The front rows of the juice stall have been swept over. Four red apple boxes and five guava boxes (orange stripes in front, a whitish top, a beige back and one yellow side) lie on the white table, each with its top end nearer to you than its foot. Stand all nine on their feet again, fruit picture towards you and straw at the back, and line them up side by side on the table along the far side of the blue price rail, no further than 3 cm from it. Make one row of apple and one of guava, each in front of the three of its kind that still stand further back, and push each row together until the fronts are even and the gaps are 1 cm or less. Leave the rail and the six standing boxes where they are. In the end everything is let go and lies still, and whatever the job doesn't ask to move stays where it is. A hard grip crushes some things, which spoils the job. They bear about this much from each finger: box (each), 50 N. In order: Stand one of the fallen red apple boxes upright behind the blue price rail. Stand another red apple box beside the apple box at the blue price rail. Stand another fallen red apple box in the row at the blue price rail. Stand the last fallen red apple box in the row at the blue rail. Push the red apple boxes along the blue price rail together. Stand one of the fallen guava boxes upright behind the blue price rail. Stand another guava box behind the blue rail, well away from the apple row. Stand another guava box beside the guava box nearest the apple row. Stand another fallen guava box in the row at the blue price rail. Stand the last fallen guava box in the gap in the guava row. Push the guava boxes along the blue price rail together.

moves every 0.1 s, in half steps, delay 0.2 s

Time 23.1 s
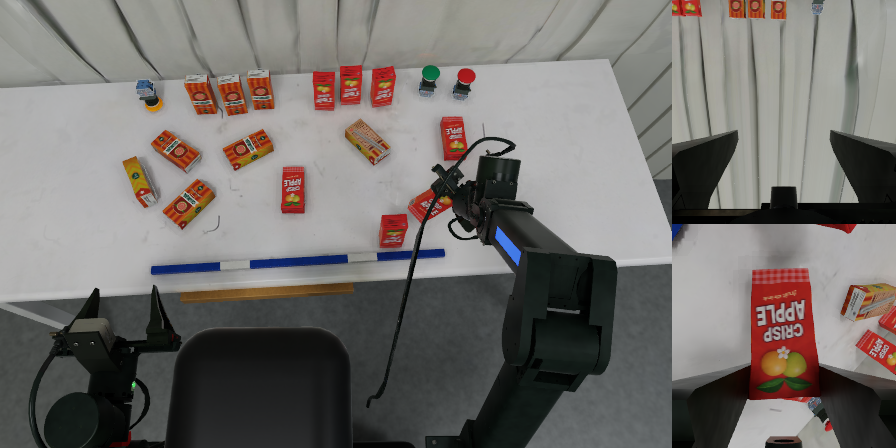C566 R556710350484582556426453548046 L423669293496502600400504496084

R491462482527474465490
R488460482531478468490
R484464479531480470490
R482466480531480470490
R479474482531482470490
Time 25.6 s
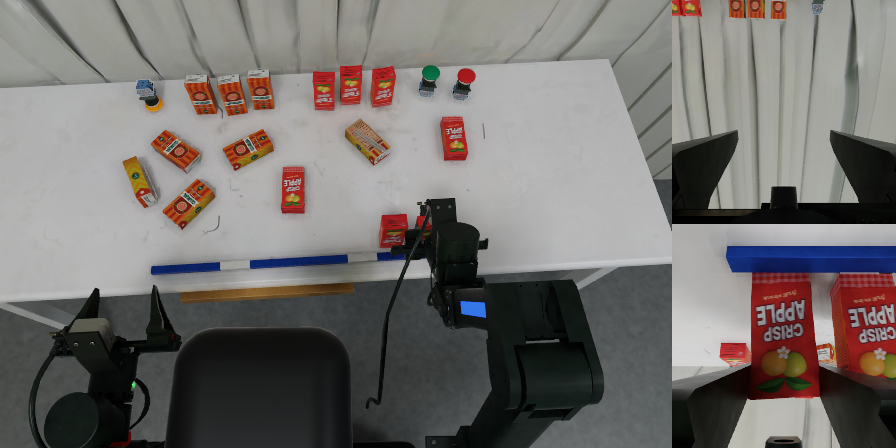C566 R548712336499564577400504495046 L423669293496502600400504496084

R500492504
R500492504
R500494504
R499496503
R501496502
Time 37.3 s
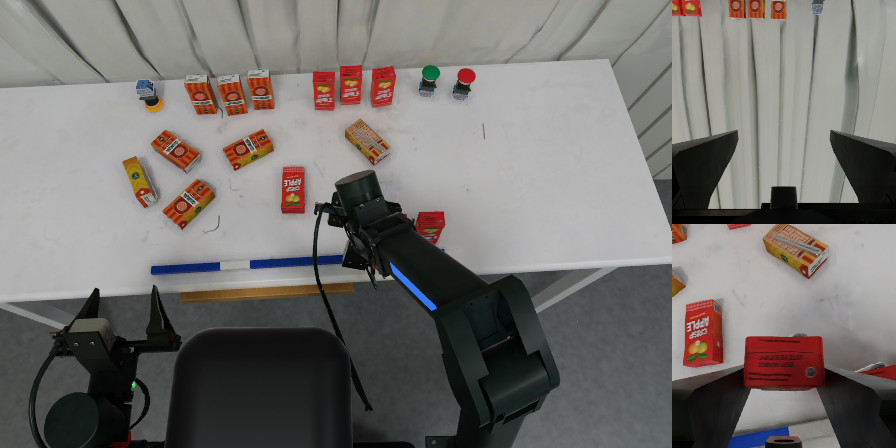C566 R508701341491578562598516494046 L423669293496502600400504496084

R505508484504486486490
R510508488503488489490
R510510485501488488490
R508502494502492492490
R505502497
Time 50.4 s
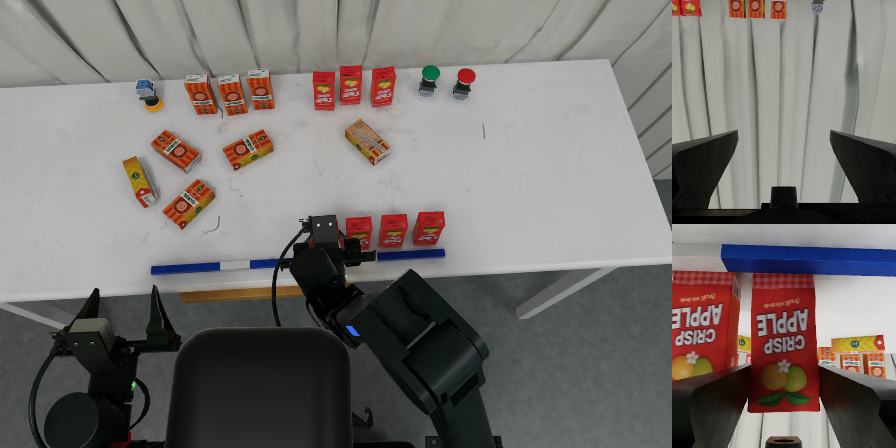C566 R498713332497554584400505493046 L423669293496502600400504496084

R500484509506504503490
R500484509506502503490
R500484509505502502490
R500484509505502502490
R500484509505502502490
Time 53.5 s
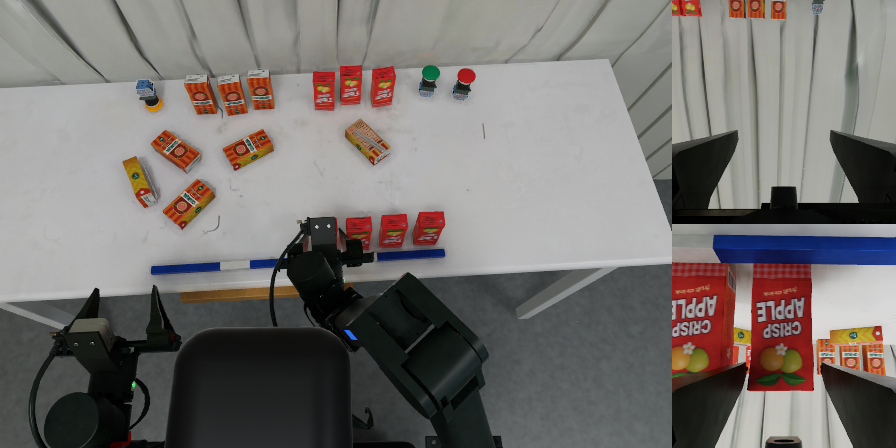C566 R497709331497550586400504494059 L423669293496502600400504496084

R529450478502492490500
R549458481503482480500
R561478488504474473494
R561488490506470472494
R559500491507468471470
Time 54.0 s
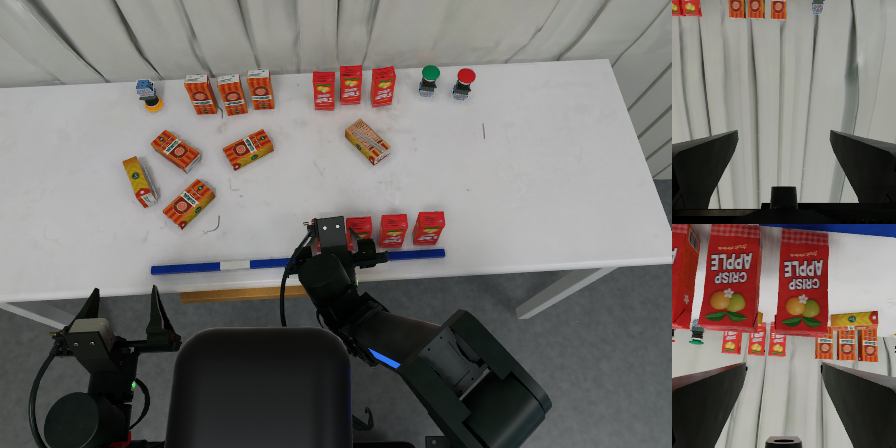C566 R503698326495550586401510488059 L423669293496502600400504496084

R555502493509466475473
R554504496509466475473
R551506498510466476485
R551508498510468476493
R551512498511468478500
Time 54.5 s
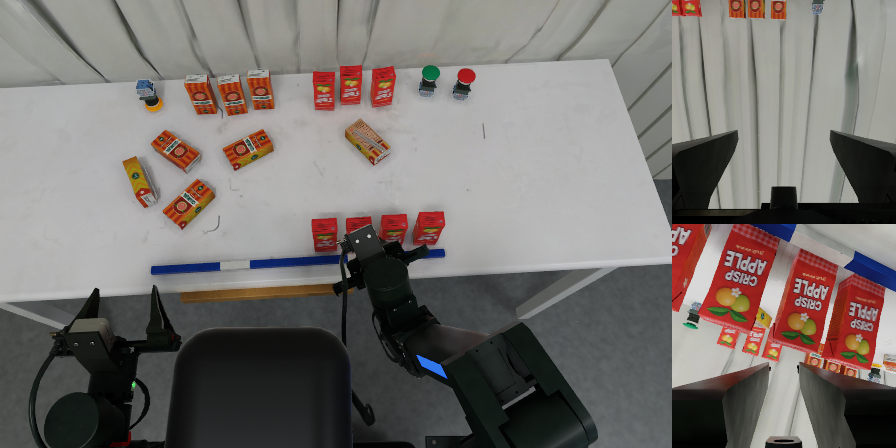C566 R519700324486550585411531467020 L423669293496502600400504496084

R553516497508466477500
R552516495508466477500
R550516496509466479500
R550518496508466480500
R550518496507464478500
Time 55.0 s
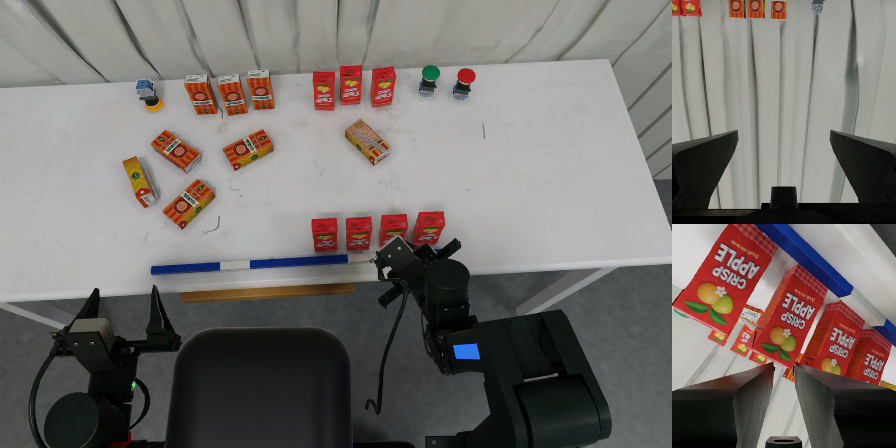C566 R534705324475550583427547450016 L423669293496502600400504496084

R551520498507464478500
R550524496504464478500
R550524496504462478500
R549526499502460478500
R547528500502460478500
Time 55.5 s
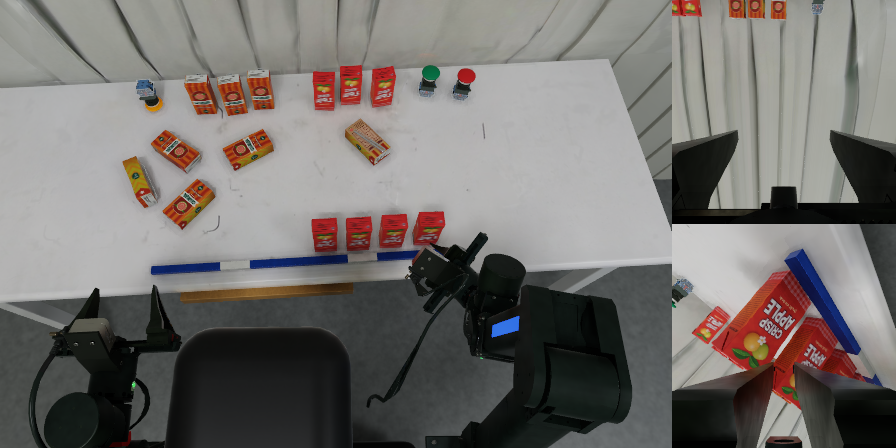C566 R548710325465552578450560437016 L423669293496502600400504496084

R542532507500458479500
R538532512499458478500
R522532520499460480500
R506532524498464483500
R496524518497474490500
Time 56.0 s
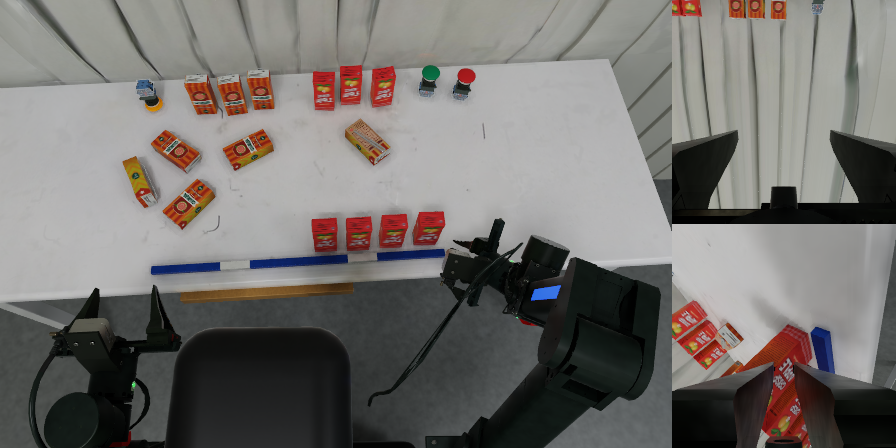C566 R560716330455559567482567428016 L423669293496502600400504496084

R487516514497482495500
R484514513496488497500
R485514515496492497500
R488512511497494499500
R491510509497494499500
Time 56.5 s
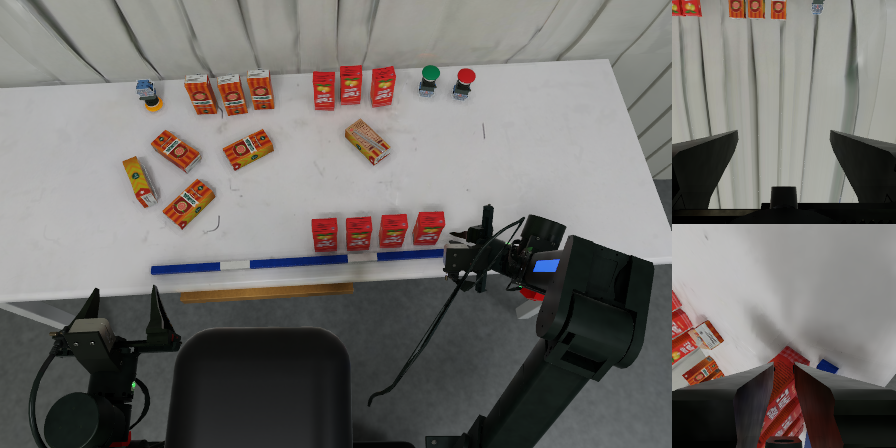C566 R559721337450564559500568426016 L423669293496502600400504496084

R492508506497494499500
R490508507
R489508506
R491506505496498502500
R494502501
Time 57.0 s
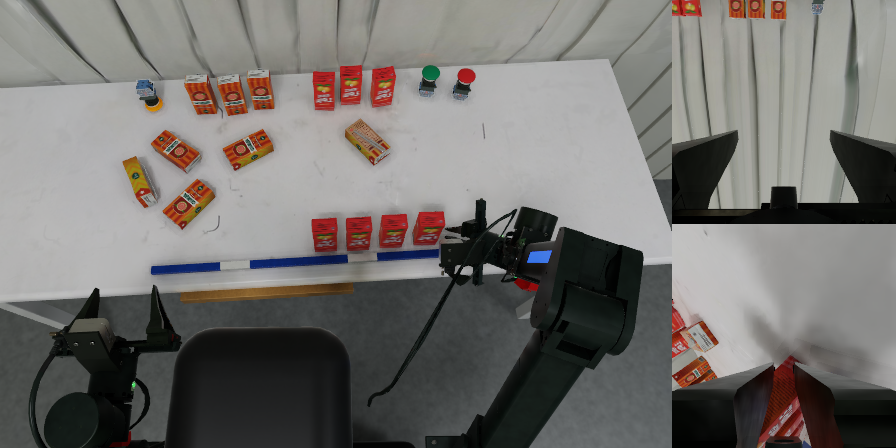C566 R558723340449565556505568427016 L423669293496502600400504496084

R495500498
R495502496
R497502495
R497500495
R497500495
R498500496
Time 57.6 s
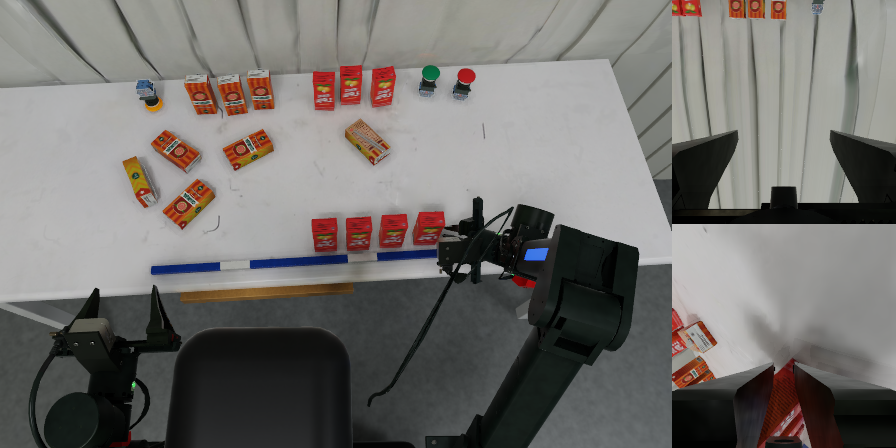C566 R557724341449565556506568427016 L423669293496502600400504496084

hold
hold
hold
R488498499
R479498500
R472498499
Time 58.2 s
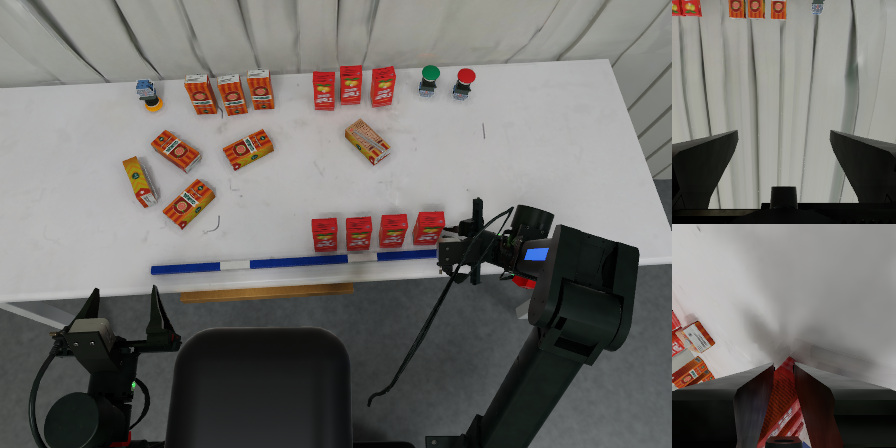C566 R557724340449566555505566425016 L423669293496502600400504496084

R471496502
R473496501
R470496500
R470498500
R471496502
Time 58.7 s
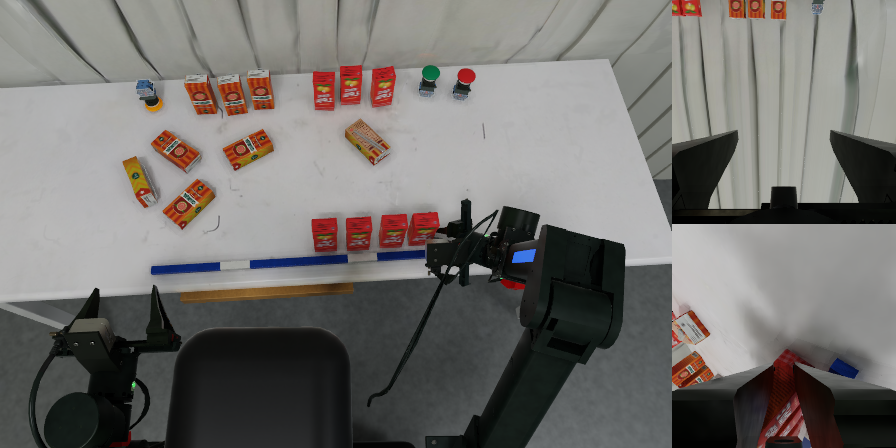C566 R551724339448566555505566425016 L423669293496502600400504496084

R471496502
R469496501
R466496500
R466494500
R468494499
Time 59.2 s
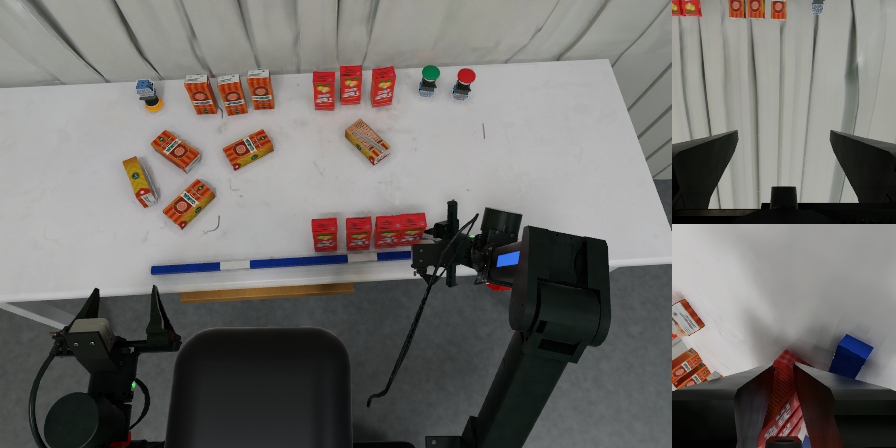C566 R544724339449566555505566425016 L423669293496502600400504496084

R469496501
R475496500
R477494499
R478494498
R477494499
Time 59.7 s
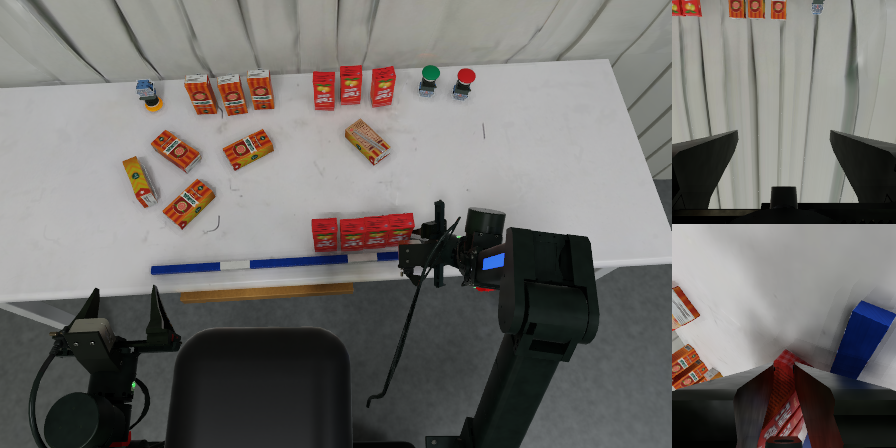C566 R539724339449566555505566425016 L423669293496502600400504496084

R478496498
R479494500
R477494499
R476494497
R480494497
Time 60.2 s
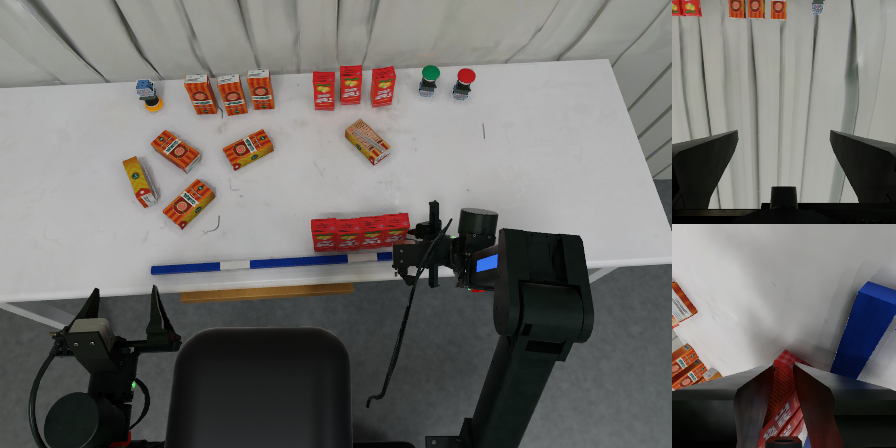C566 R536725339450567556504566425016 L423669293496502600400504496084

R486494499
R488494499
R488494499
R488494499
R488494499
R491494500
R494494501
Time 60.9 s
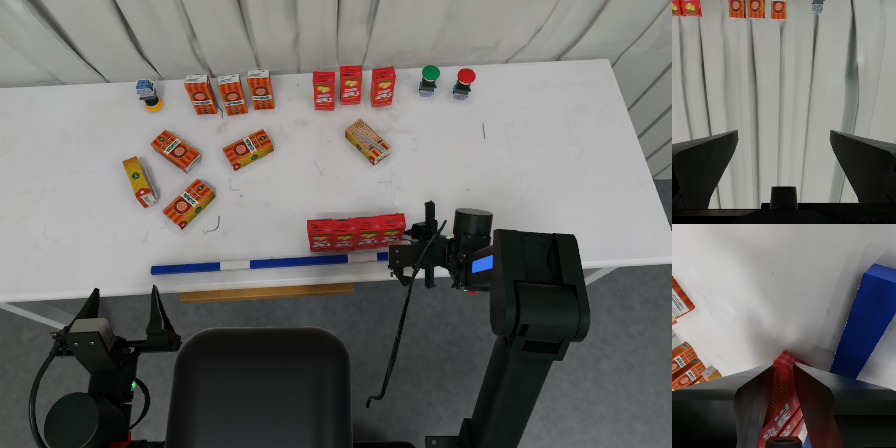C566 R535725339450567555505566425016 L423669293496502600400504496084

R496494500
R497496499
R497496499
hold
hold
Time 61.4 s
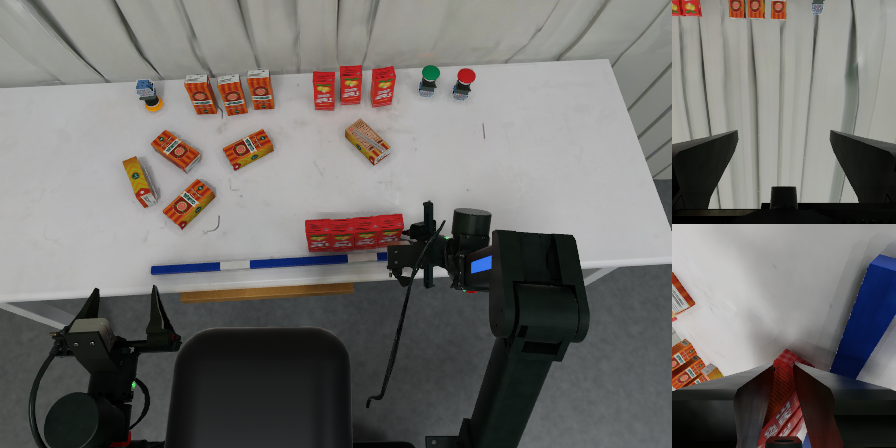C566 R534724339449566555505566425016 L423669293496502600400504496084

hold
hold
R513498502
R524498503
R539488502
R551480502
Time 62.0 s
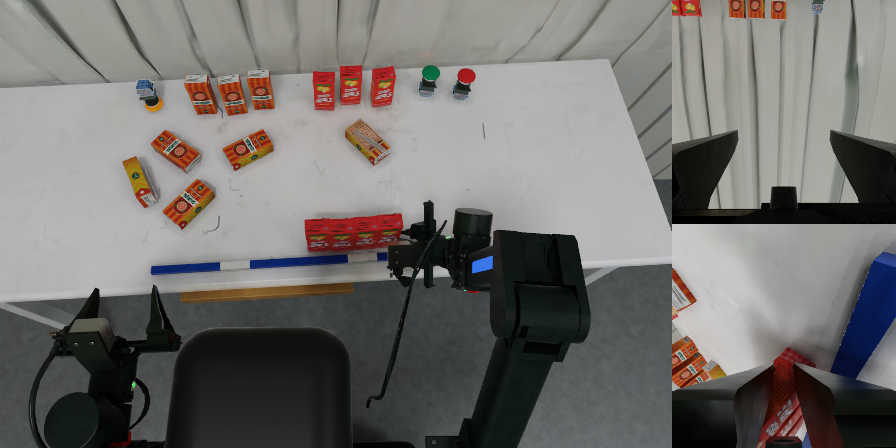C566 R534723339447565555505567426016 L423669293496502600400504496084

R552466525494506497500
R546456544488508499500
R533452553478514505535
R524456553469520510535
R510468553465524514540
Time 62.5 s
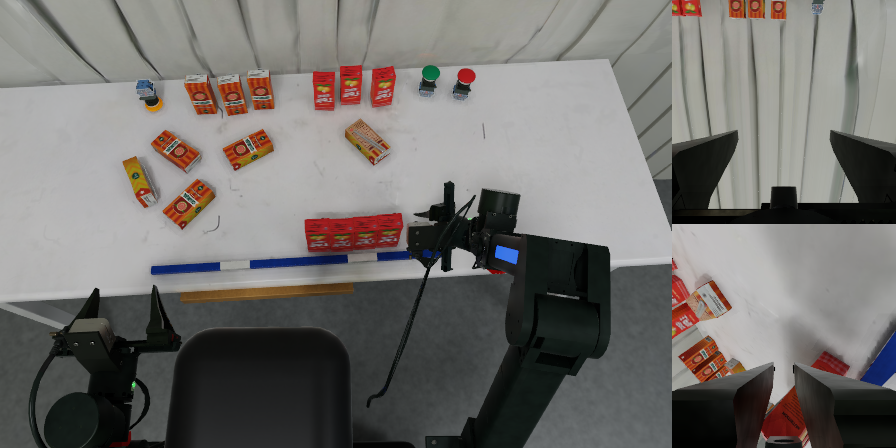C566 R541713346445564555502566425022 L423669293496502600400504496084

R501482549464526517535
R492496545463526520523
R490498546466528521508
R487506548467530520500
R485510549468530521500
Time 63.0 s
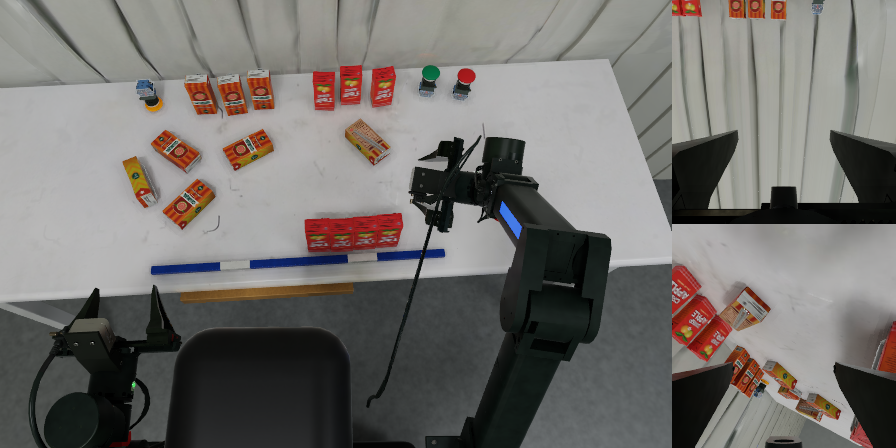C566 R541703360443566549481548414080 L423669293496502600400504496084

R484518551472532519500
R483522552475534520500
R482528555478534518500
R485530558482536517500
R487534557482536514500
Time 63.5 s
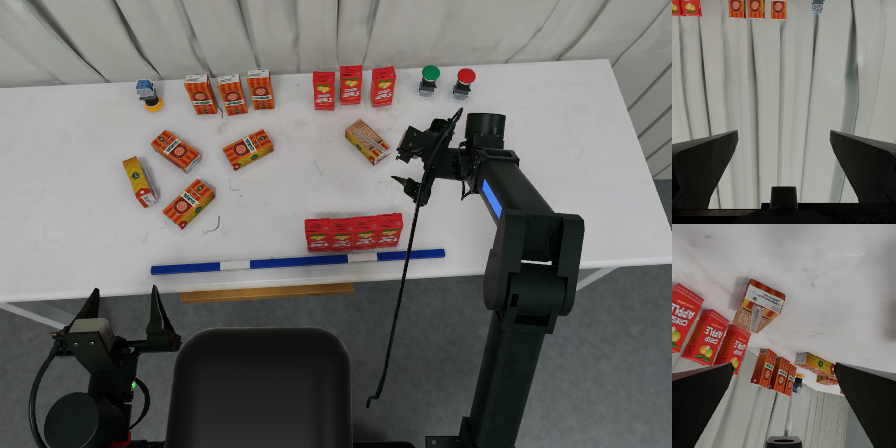C566 R534704372440563548457525413080 L423669293496502600400504496084

R488536558485538510500
R490538558488536507500
R494536553491534505500
R502532542494528501500
R506528537495524498500
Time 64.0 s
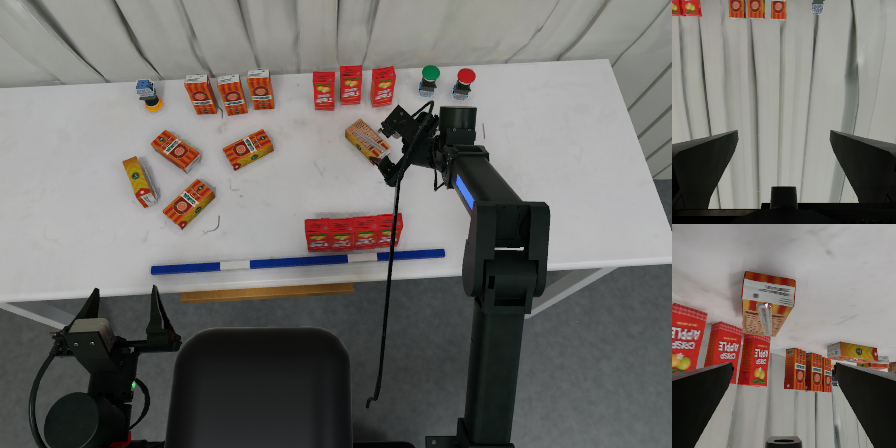C566 R526709383442561554437508423080 L423669293496502600400504496084

R507524535496522497500
R509524529498520496500
R510524527497516495500
R511522526499516494500
R514522522499516494500
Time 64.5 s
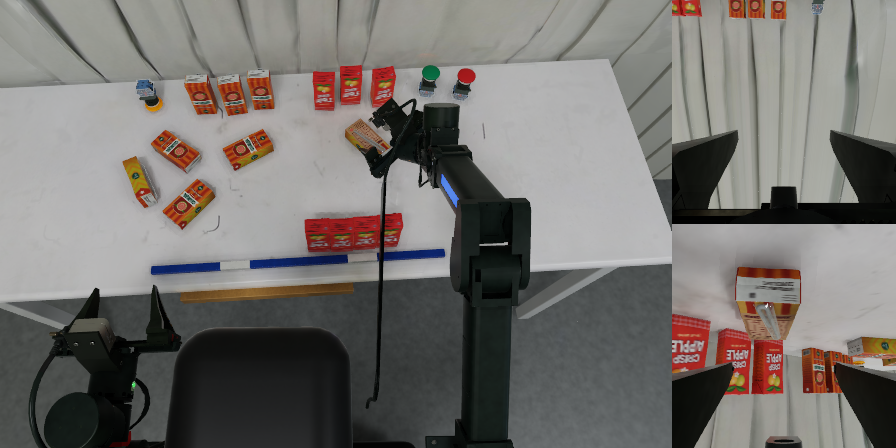C566 R523712388445560558429503430080 L423669293496502600400504496084

R513524520499514494500
R512522523499514494500
R514520522499512494500
R517518516498512492500
R521518509498510492500
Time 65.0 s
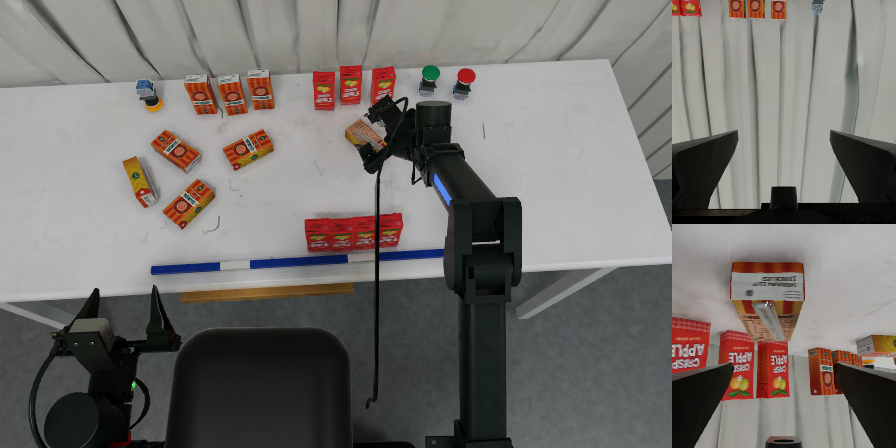C566 R521714391446560560426501433080 L423669293496502600400504496084

R523518508500510491500
R521518509500510491500
R521516509500510491500
R515512508500506496500
R511508503
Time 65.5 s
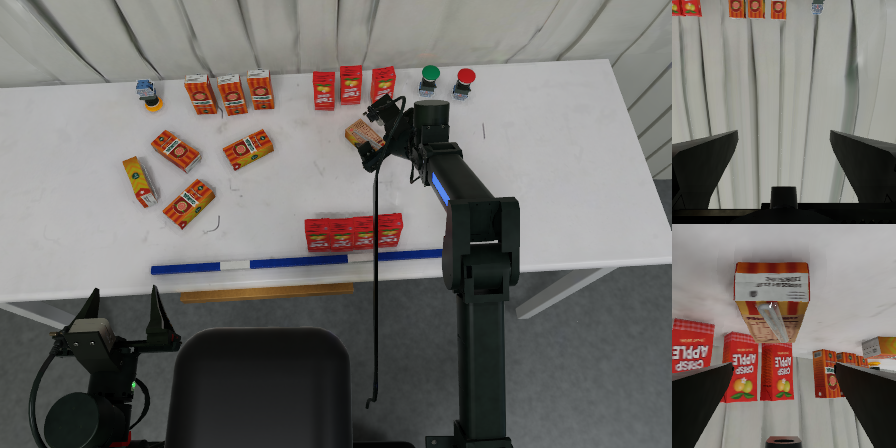C566 R521715392449561561425502434080 L423669293496502600400504496084

R508504502
R504502503
R503502501
hold
hold
